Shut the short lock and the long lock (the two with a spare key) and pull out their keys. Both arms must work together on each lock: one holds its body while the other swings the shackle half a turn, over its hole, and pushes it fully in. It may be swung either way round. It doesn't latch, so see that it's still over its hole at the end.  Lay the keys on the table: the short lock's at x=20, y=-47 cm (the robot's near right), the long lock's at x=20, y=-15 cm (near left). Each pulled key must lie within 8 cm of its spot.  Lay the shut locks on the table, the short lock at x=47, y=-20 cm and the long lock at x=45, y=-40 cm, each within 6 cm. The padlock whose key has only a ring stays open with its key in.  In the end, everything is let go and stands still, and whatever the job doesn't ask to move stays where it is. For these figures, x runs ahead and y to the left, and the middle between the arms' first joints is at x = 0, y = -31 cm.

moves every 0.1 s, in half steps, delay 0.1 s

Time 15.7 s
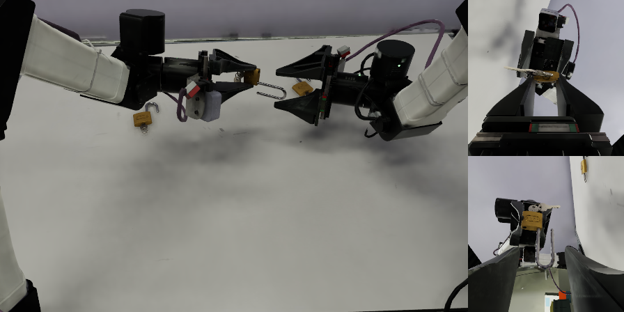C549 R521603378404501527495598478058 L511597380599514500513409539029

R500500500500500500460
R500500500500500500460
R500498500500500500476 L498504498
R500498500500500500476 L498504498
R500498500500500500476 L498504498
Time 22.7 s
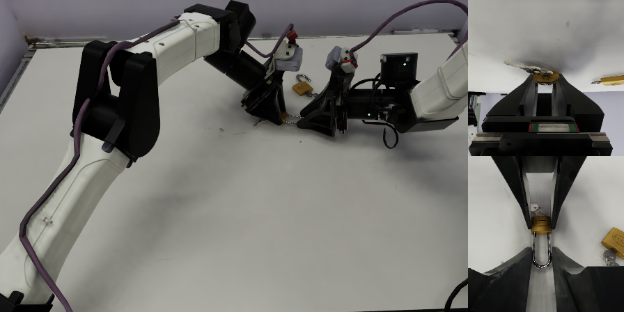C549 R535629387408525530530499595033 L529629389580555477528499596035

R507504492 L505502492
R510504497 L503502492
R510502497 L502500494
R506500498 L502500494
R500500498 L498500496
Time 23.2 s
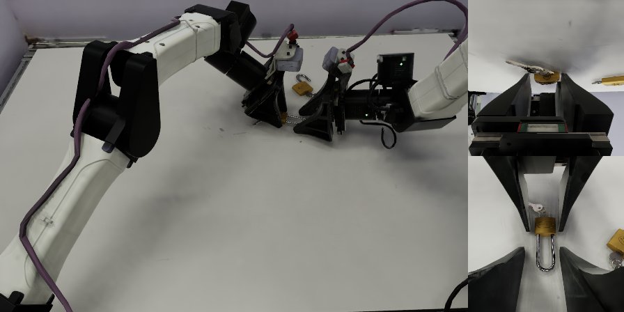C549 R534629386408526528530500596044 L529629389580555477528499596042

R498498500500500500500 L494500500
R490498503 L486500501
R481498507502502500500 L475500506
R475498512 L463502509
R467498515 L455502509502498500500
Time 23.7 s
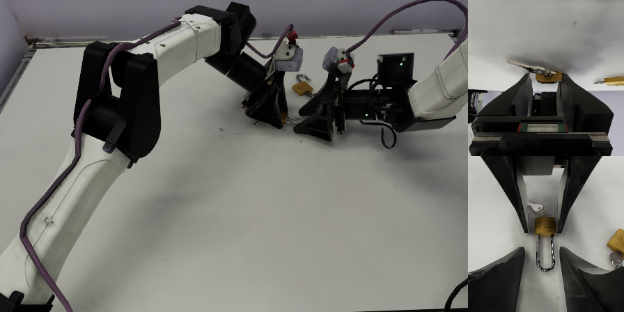C549 R534629386408526529530500595044 L529629388581553475529500596042

R463496515 L451504508
R465496515500502500500 L445506512502496506500
R477498514 L453506516505494510500
R487498513 L459506515505494512500
R495498512 L463504513505494512500
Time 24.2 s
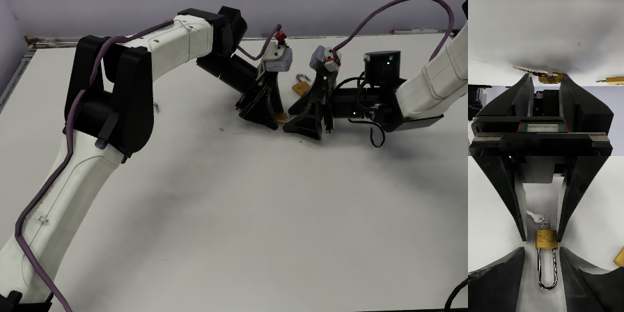C549 R528629387408526528529501596044 L526629387583548473531500595042

R495498510 L463506513505494512500
R495498510 L463506515505494514500
R495498510 L465506513505494514500
R495498508 L467506513505494514500
R496498506 L473504512505494512500
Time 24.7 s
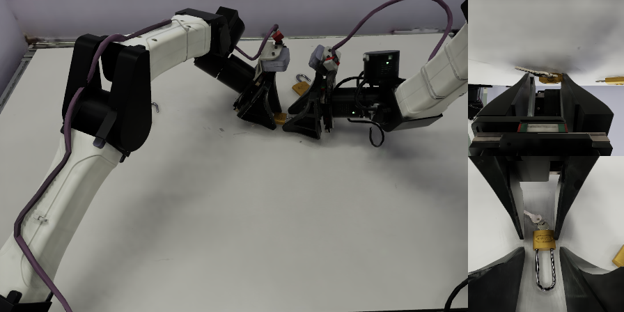C549 R528629387408527529530501595044 L525629387583549473531500595042

R496498504 L479504510503496510500
L489504507504496506500
L498502504
hold
L504502504
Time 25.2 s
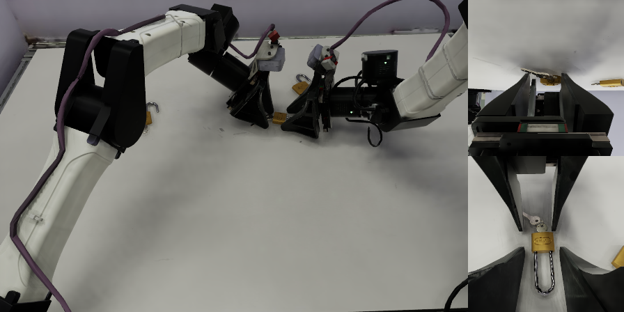C549 R528629388408527529531501595044 L522629388581553476529500596042

L506502502
L506502502
L504502502
L504502500
L504502500
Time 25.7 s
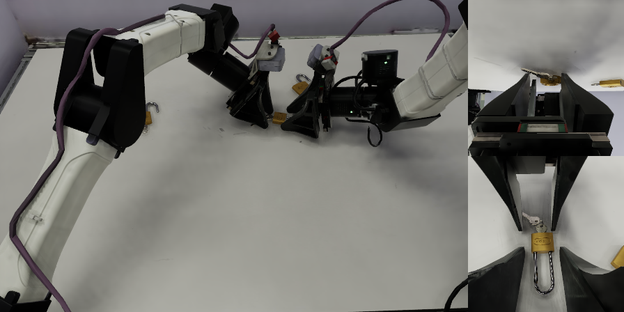C549 R528629388408526529531501595044 L521629388581553476528500596042

L504502500
L504502500
R502500500500498500492 L506502506500502500494
R500500500500498500492 L507502513500502500494
R500500500500498500469 L507502511
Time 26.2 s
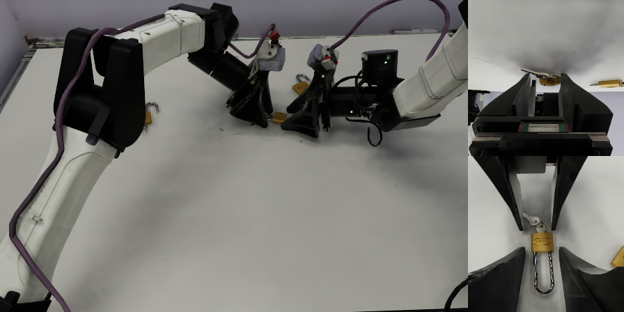C549 R528629388408526529531500595039 L521629390580555478527499596039

R502502496500498500475 L508504499494504496500
R502504496500500500482 L505504488492504495500
R502504496498500500484 L507502491494504494500
R502504494498500500484 L505504488494504494500
R502504496498500500484 L505504488494504494500
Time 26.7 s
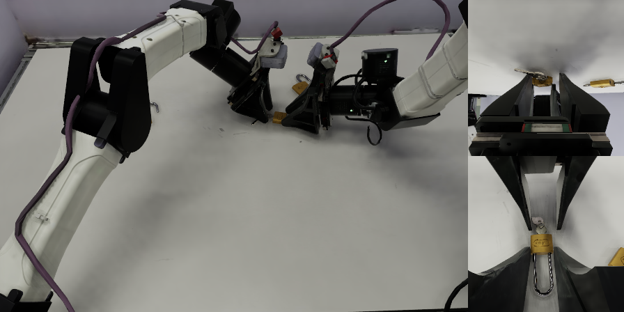C549 R528628389408526529530500595029 L522629392580556479527498596037

R502504496 L505504488494504494471
R500504496 L505504488494504496471
R500504496 L505504490494504496480
R500504494 L506502496498502496494
R500504496 L506502498500502496494
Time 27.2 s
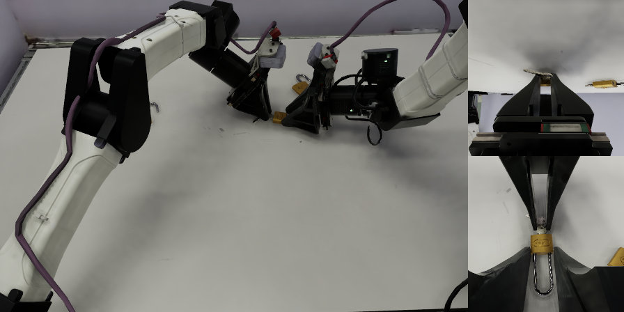C549 R528628389408526530531500595029 L521629391581555477527500596015

R500504494 L506502496500502498494
R500504496 L500502496
R500504494 L492504497
R500504494 L482504499498500502490
R500504496 L474504498
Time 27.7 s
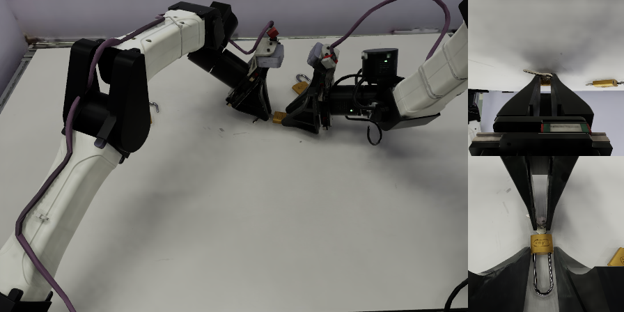C549 R528628389408526530531500595029 L521629391582552476528500596015

R500504496 L463502507
R500504496 L457502513502498506490
R502504496 L448490522506494504490
R502504498 L443482532510490503490
L434466519512484505490
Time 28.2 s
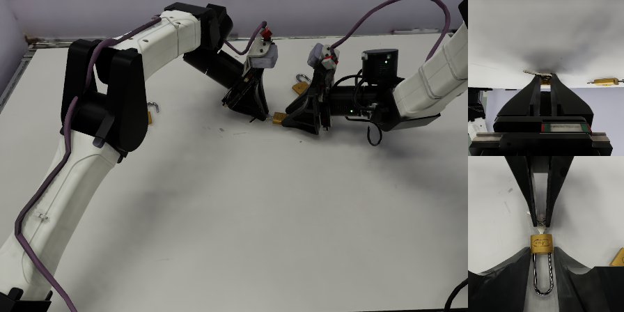C549 R528628388408526529530500595029 L519629391583549474530499595014

L425450508513478509490
R502504502 L430446494515476511490
R502502502 L446442492517476509490
R502502502 L465436491518478503490
R502504502 L473430492518478501490
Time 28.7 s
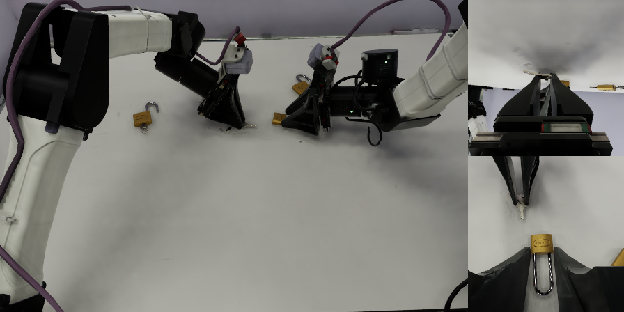C549 R527628388408525528529500596029 L507629384583552480521504598014

R502502502500502498519 L471430486518478499490
R502502502500502498519 L467428483520476498490
R502502502500502500517 L465428481522476496490
R502496506 L467426485525476494490
R502496506 L457430466524472496490
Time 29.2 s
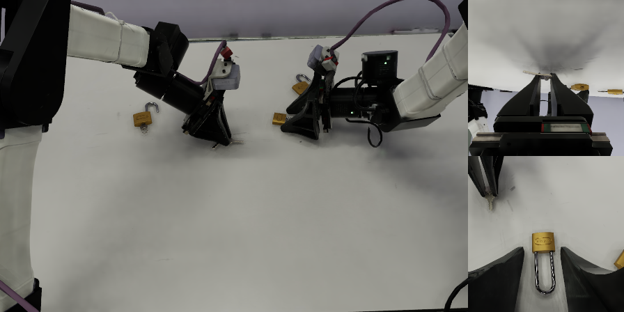C549 R528629387408526528529502596046 L499628372583555487511506599014

R500496506 L444434443524468496490
R502494502502500500500 L432438418520464498490
R504492500 L430438416518464497490
R508482497498498500500 L430442418516462497490
R511472491 L429454414512462497490
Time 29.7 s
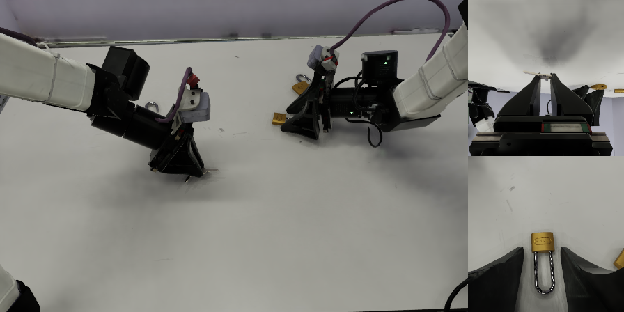C549 R528629387408526528530501596046 L486624350582557501496505600014

R517456487496498500511 L434470421512466497490
R523438486496498500511 L441480431512470497490
R527420490502498500508 L455494458514476497490
R526406496508496503500 L464508473514482497490
R520408496510496503500 L475516492514488497490
